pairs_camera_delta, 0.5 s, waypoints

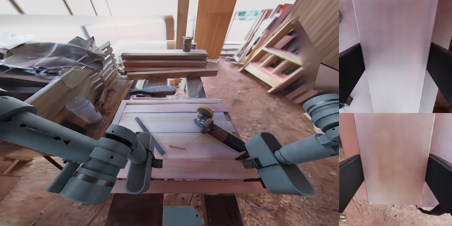R 311 234 395, -1 64 77, 1 -77 64, 69. L -81 235 402, 1 63 77, -1 77 -63, 69. Base. Camera 601, 0 -64 -77

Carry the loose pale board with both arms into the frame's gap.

R: position x=-1 y=+4 z=+6 rotation rx=+0.1 ry=-0.1 rz=-0.2 grip=-41 | L: position x=-1 y=+5 z=+4 rotation rx=+0.1 ry=-0.1 rz=-0.2 grip=-41 | base forward=+0 left=+0 turn_left=+0.0
